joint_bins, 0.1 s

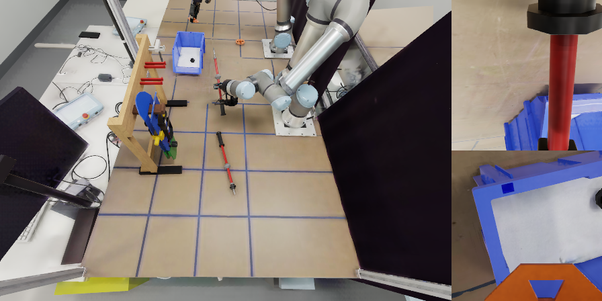R joints 78 -74 94 -123 -73 182, 672 -305 228, 28 24 -93, 17 94 30, 74. L joints -57 -85 -139 -50 34 -70, 475 258 172, 41 -72 -56, 91 36 22, 13. Camera 453 1085 914, -2 -47 -88, -100 -1 3

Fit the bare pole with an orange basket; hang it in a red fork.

133 129 127 132 136 136 99 128 128 128 128 128 128 1
